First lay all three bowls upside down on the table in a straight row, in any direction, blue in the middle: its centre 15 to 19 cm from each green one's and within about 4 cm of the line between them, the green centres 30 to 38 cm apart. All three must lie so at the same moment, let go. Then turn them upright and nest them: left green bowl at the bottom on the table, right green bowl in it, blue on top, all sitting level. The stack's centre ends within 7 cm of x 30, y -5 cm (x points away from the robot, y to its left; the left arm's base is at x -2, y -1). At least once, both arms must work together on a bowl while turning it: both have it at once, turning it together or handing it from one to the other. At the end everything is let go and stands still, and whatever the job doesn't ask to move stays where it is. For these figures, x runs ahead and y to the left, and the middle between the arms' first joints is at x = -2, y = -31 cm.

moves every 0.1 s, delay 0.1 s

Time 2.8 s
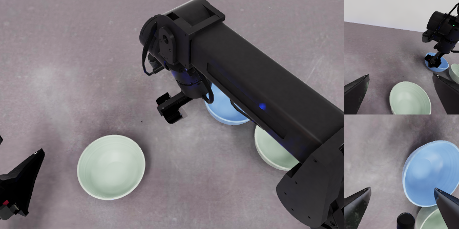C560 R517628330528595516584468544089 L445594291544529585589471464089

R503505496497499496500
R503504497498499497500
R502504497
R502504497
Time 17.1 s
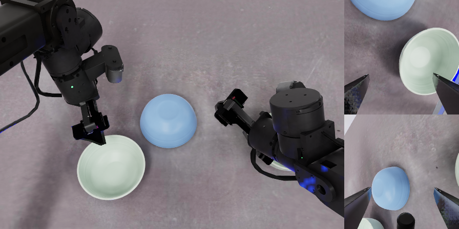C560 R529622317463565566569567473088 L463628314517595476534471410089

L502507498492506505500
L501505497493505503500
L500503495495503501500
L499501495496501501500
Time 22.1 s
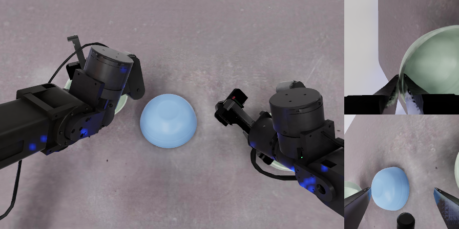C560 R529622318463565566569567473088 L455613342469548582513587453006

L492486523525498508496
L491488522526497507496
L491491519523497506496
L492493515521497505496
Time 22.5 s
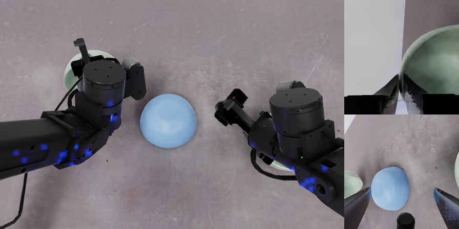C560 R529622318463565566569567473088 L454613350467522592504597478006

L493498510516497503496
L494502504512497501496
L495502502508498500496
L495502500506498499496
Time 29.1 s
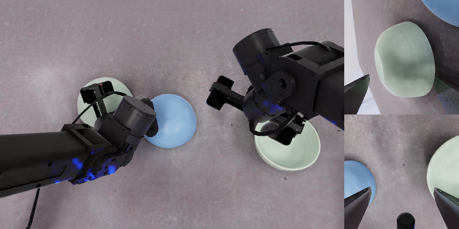C560 R535626320495597526589516457088 L461636330470558576520581446089

R513507494484499484500 L511487483496499492500
R513507494483498484500 L511492487495499488500
R512506494483498484500 L512500491493499482500
R513506493483498484500 L515505493493500479500
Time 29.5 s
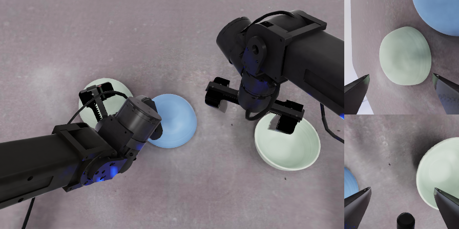C560 R538628320512599507590492458088 L465631325477564573529576443089

R513506492483499484500 L516507494493500478500
R513505492483499484500 L515507494493500478500
R510503492488499489500 L516508493492499478500
R507501492493500494500 L516507494492499478500
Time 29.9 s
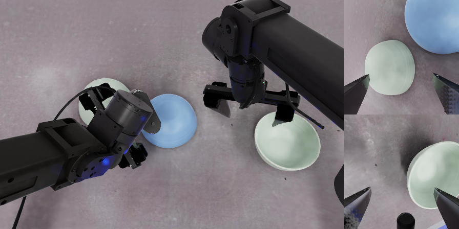C560 R541630320528595489588470464088 L471633323496574568548561436089

R504499495497500498500 L516507494493500477500
R503501496 L517506494493500477500
R503501496 L518506494493500477500
R503501496 L518505494493500477500
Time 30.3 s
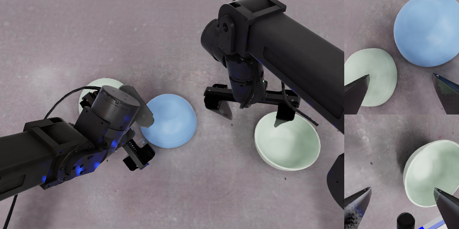C560 R542629320530595487588468465088 L477635321517578561562539432089

R503501496 L511503496495500485500
R502501497 L510502497496500487500
R501501498 L510503497496500487500
L511503496495500486500
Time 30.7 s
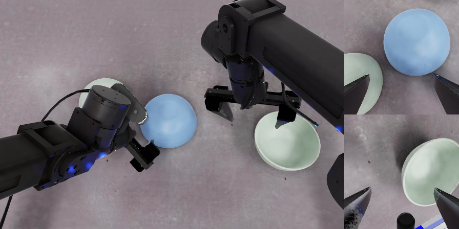C560 R542630319530594485588466466088 L481636319532576556568522430089

L507502497497500491500
L506503497497500492500
L506504497496500490500
L509504496495500488500
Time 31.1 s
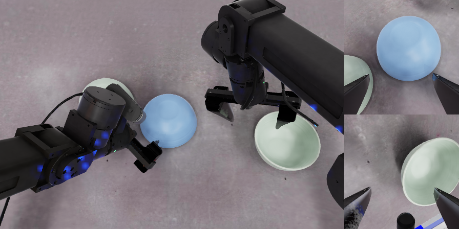C560 R542630319531594485588466466088 L484636318541574553571511430089

L509503496496500489500
L505502497497500493500
L502502498498500496500
L501502499
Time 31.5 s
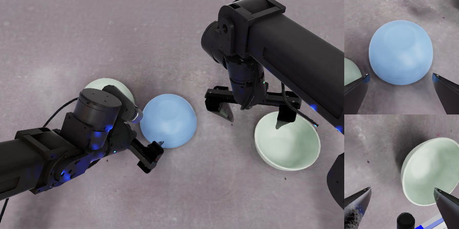C560 R542630319531594485588466466088 L486637318549571551572501430089

L500503499
L500502498
L500502498
L500502499
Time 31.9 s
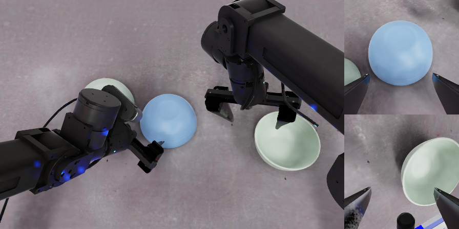C560 R542630319531594485588466466088 L486637318549571551572500430089

hold
hold
hold
hold
R505512500500500500460
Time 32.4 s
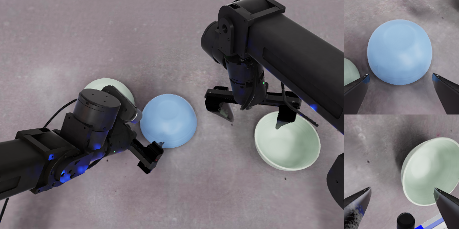C560 R542630319531594485588466466088 L486637317550571550571499430089

R509523499500500500460
R509523502501500500460
R507517505503499501460
R504510504503499501460
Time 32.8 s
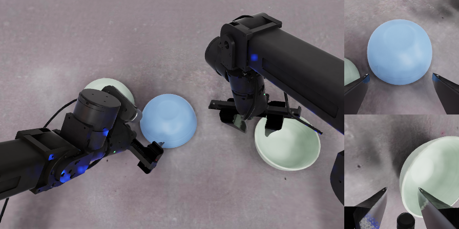C560 R545638317532593483587464466034 L486637317550571550571499430089

R502504504502499502475
R500499504502499502494
R500497503502500501495
R500497502501500501495
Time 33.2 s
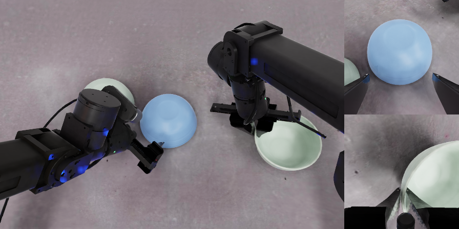C560 R546641317532593484587465466006 L486637317550571550571499430089

R500497502
R500497502
R499497501
R499488501503501502495
R498480501505502504495
R498479500509504507495
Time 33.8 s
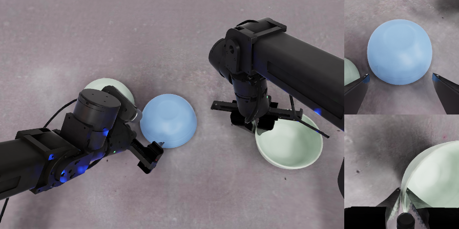C560 R546638318530594487588467465006 L486637317550571550571499430089

R498485499511506508495
R496490501514508510495
R495492503516509511495
R495491504517509512495
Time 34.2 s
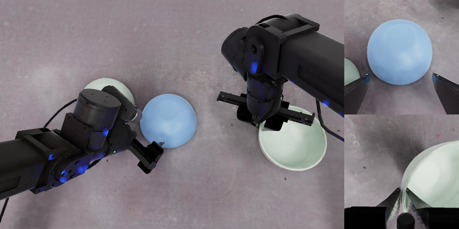C560 R546631317520598500587482455006 L486637317550571550571499430089

R494491505517509513495
R494491505517509513495
R494491506517509513495
R494490506518509513495
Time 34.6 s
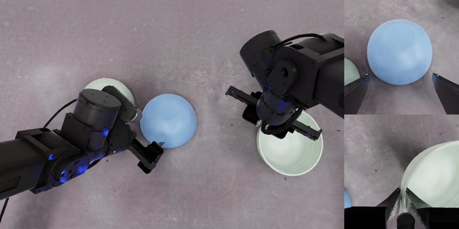C560 R545628317508598519583504444006 L486637317550571550571499430089

R493489506518509513495
R492489506518509513495
R492489506518509513495
R492488506518509513495
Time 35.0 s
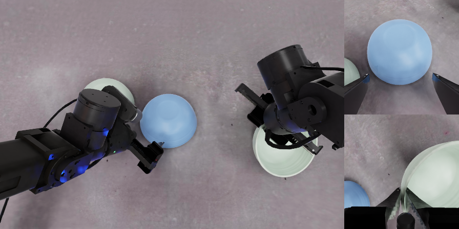C560 R544625316498592539574528438006 L486637317550571550571499430089

R491487507519509513495
R492486507519509512495
R493486507519509512495
R493485507520509512495
